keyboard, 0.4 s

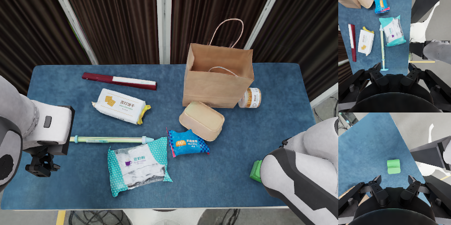R 332 730 129, -4 100 -1, -53 -3 -85, 82. L -264 553 138, -2 100 0, -1 0 -100, 85. Camera 869, 1 92 39, 100 -1 0

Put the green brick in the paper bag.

R> f12 s3 q2 x1
